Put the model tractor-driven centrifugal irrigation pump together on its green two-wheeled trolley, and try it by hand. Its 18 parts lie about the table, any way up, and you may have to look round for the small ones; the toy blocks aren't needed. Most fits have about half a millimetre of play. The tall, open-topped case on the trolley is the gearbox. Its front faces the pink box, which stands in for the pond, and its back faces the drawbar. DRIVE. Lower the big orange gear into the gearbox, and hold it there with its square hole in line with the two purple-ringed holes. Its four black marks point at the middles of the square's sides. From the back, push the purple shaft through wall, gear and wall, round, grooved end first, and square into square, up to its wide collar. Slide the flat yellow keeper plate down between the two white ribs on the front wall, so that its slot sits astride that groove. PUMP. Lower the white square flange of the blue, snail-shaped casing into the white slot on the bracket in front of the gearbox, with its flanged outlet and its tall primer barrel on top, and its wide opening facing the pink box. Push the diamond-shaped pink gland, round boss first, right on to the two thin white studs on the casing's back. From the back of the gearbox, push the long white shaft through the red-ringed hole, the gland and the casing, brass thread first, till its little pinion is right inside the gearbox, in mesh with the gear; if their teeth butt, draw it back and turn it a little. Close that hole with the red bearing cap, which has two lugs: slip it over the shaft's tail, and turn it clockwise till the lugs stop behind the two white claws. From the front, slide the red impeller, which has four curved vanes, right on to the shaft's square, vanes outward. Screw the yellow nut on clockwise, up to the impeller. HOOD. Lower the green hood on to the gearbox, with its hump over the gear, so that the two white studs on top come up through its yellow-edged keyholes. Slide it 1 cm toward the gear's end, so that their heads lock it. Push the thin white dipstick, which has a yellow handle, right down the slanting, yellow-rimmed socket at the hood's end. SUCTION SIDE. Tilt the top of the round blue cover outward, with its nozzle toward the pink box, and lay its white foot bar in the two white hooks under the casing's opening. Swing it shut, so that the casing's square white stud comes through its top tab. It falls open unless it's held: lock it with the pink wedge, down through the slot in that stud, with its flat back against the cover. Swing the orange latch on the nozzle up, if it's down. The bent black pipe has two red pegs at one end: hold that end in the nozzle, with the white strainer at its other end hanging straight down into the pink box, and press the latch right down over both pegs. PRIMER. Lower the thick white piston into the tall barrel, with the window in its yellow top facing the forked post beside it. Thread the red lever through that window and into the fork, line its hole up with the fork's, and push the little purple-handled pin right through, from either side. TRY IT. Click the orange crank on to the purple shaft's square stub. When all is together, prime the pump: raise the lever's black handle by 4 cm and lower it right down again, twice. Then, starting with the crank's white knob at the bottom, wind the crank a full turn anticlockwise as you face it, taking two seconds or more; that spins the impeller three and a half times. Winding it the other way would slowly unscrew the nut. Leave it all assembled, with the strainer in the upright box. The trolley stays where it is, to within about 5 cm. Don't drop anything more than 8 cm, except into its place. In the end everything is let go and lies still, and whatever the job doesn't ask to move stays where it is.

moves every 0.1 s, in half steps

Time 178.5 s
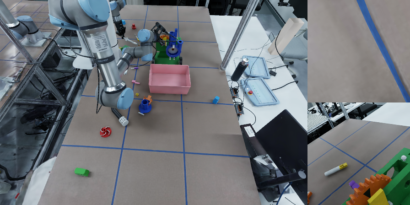C555 R510686532537555575570536439065 L415742618516598491551500586014

R501498506
hold
hold
hold
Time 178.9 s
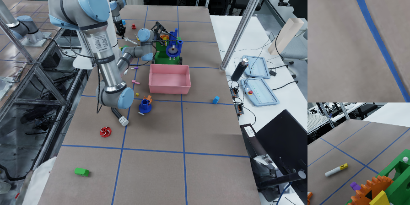C555 R510686533537555575571536439065 L415742618516598491551500586014

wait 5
L506498499
L526498498504504500490
L556494497508508497490
L592490495512512497490
L630482496516516494490
